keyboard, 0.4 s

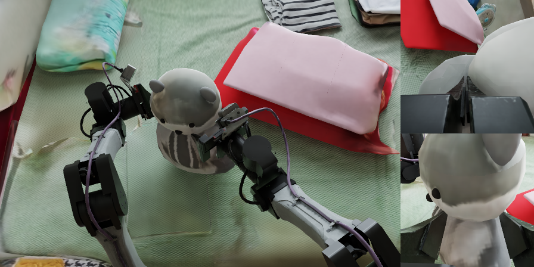R -66 720 410, -62 0 78, 78 7 62, 87. L -177 767 516, 91 4 41, 27 -82 -51, 0. Camera 960, -10 87 47, 99 12 0

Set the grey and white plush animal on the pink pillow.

R> d6 r16 s5 i2 q1 j1 x1 L> a1 r16 w2 i1 q1
